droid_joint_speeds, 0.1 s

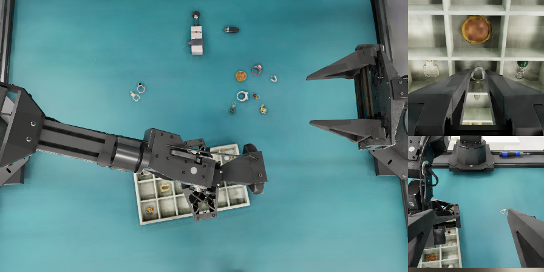R joints -2 -54 71 -1 -12 1, 4 -181 273, 1 100 -9, 100 -1 0, 64. L joints -12 33 -6 0 65 -20, -99 4 25, 0 3 -100, -99 -14 0, 12. Camera -152 -8 794, 20 0 -98, -2 -100 0

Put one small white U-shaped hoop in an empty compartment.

[0.00, 0.00, 0.00, 0.00, 0.00, 0.00, 0.00, 0.00, -0.01, 0.03, 0.00, -0.02, 0.00, 1.00]
